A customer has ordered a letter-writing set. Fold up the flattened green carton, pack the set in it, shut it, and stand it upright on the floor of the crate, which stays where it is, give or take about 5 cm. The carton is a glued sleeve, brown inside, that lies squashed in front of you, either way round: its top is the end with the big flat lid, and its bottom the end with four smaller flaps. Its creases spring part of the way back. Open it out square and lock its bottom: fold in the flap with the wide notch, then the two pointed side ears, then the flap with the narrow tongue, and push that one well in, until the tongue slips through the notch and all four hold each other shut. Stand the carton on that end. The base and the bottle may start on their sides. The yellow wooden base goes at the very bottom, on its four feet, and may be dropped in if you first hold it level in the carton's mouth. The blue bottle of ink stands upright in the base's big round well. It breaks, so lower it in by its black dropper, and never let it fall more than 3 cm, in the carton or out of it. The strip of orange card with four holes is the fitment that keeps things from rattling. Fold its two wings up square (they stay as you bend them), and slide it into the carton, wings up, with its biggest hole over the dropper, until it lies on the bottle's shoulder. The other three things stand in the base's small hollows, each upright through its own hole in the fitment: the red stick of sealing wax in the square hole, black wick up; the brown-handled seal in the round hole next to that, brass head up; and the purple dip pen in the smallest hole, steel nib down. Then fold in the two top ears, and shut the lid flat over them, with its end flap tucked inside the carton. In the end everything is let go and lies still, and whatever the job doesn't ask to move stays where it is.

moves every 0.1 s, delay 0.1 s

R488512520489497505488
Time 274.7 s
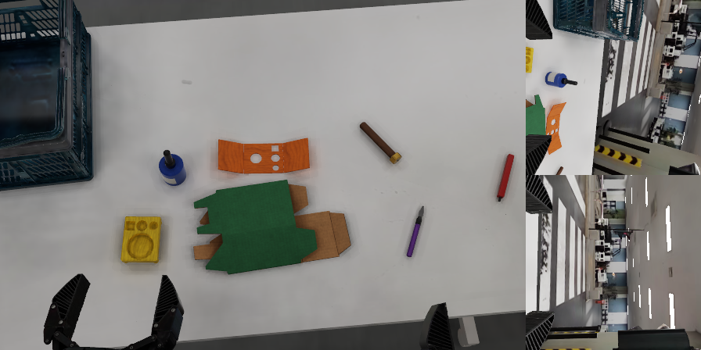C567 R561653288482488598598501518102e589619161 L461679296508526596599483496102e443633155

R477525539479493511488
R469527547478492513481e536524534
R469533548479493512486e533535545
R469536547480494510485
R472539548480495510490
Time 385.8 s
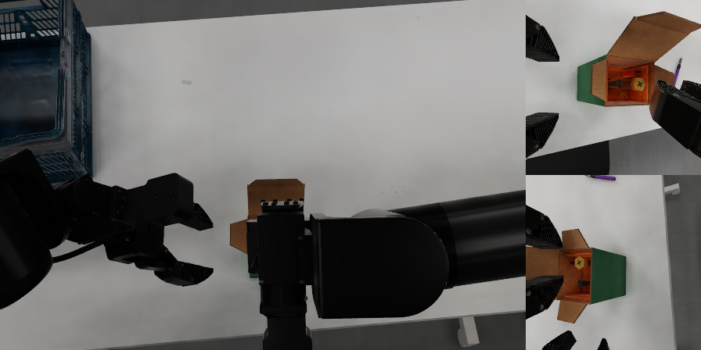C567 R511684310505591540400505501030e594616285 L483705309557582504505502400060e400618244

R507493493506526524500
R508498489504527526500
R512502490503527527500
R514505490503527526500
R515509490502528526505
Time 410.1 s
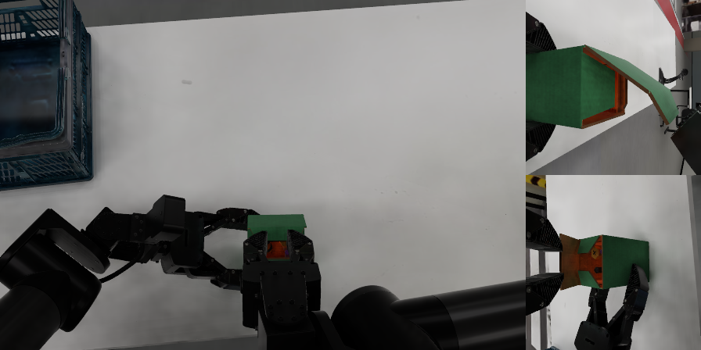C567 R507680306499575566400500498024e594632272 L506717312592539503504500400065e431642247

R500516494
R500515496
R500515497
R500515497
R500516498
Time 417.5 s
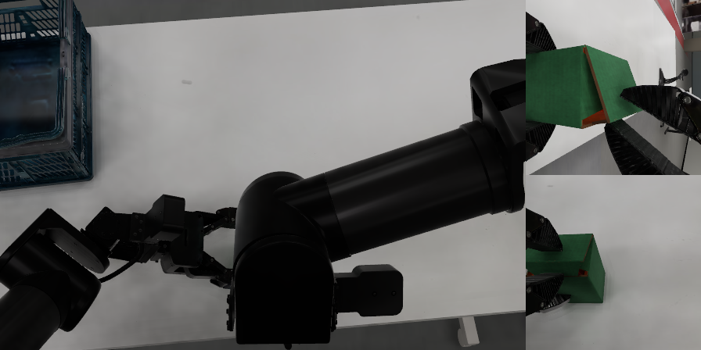C567 R507694307499587550502550413025e567602295 L506717312592539504504500400065e431642247

R500498503
R500498503
R500498503
R500498503
R500498503
R500499502
hold
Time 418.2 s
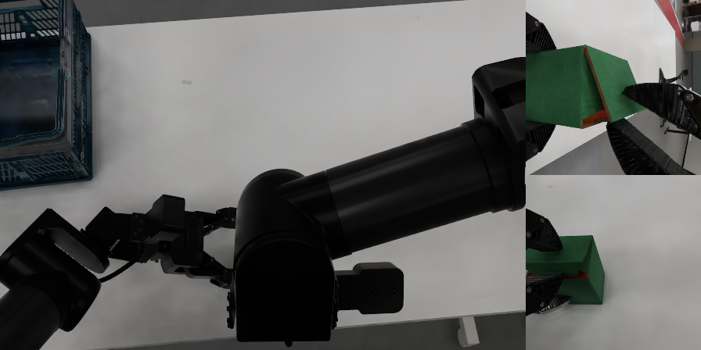C567 R507694307499587550502550413025e567602295 L506717312592539504504500400065e431642247

hold
hold
R500502500
R500503500
R500505499
R500506497
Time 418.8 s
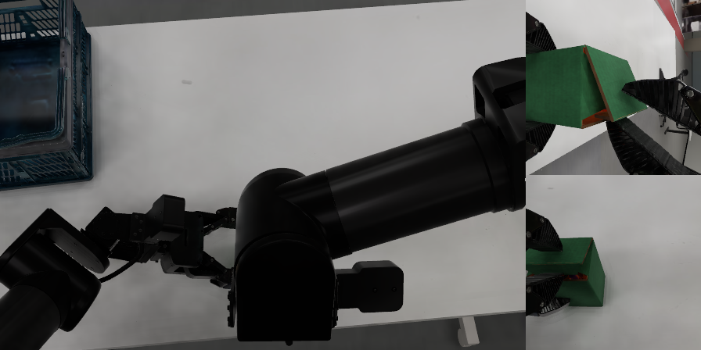C567 R507694308499586550502550414025e567602295 L506717312592539504504500400065e431642247

R500504497
R500503497
R500503497
R500503497
R500503497
R500502497
R500501498
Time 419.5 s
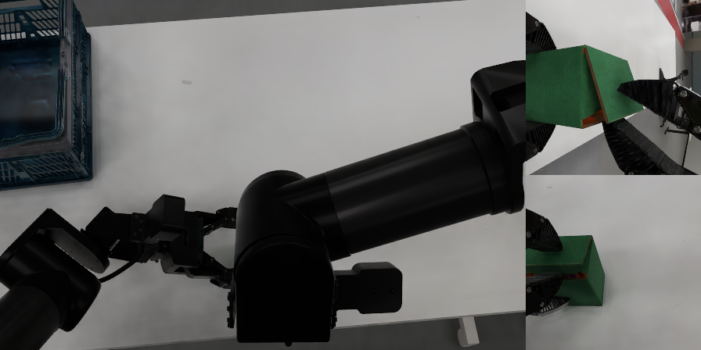C567 R507695308499586551502551414025e567602295 L506717312592539504504500400065e431642247

R500501498
R500501498
R500501498
R500501498
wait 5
R501501496495500500508
R501501494491500499508
R501501493491500499516
R499498500495500500512
R499499500496500501508
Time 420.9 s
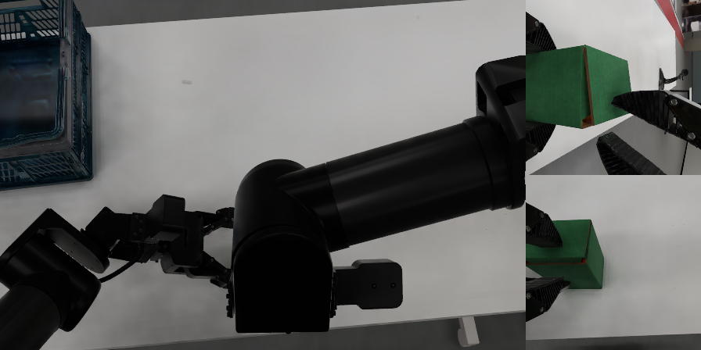C567 R507697304500592540503540408036e567602295 L506717312592539504504500400065e431642247

R500499501495501500500e501490503
R501500500494501500500e499488503
R500498504
R500498505
R500497505
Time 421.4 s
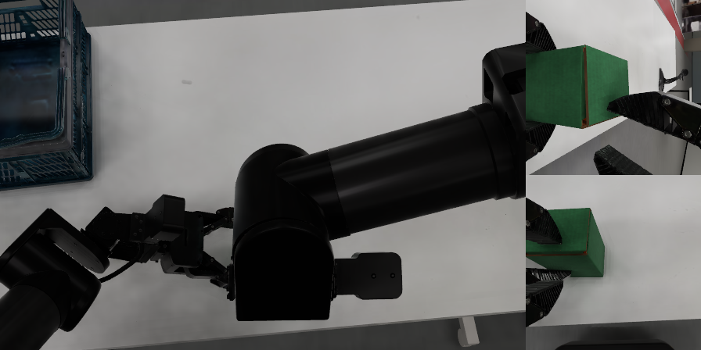C567 R507698302500595531503531405041e567599296 L506717312592539504504500400065e431642247

R500497505
R500497505
R500498504
R500499503
R500499502
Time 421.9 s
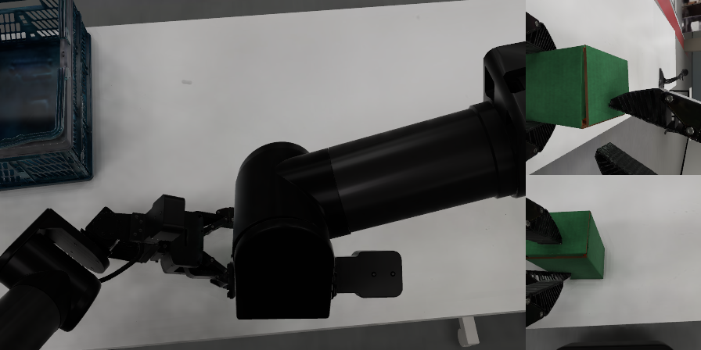C567 R507697302500595532503532405041e567599296 L506717312592539504504500400065e431642247

hold
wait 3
R500504499498500500500
R500508498496500500500
R501506498
R501503498
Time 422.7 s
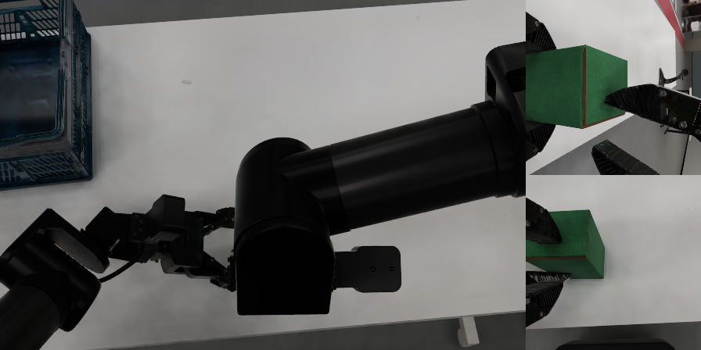C567 R507698303499596530503530405041e567599296 L506717312592539504504500400065e431642247

R501502498e498495501
R501502498e498495501
R502492495
R503482492
R514478497
